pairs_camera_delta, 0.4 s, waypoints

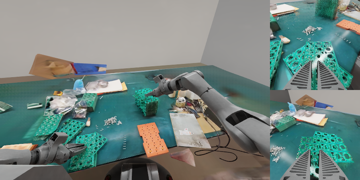R 99 37 859, -49 25 83, 77 -33 55, 26. L -306 337 643, 40 28 87, 84 27 -47, 17. Base. Camera 654, 0 -86 -50

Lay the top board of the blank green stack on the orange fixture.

R: position x=+0 y=-3 z=-2 rotation rx=+0.0 ry=-0.2 rz=+0.3 grip=+1 | L: position x=+0 y=+0 z=+0 grip=-5 | base forward=+0 left=+0 turn_left=+0.0
